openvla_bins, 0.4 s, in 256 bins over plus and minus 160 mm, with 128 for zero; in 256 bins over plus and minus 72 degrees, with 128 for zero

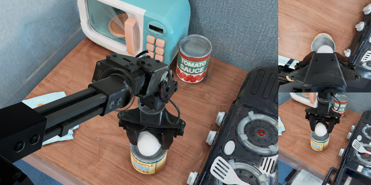R 18 72 560, 1 60 80, 98 14 -12, 38. Camera 590, 0 -59 -80

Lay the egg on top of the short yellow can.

128 130 129 128 128 128 0
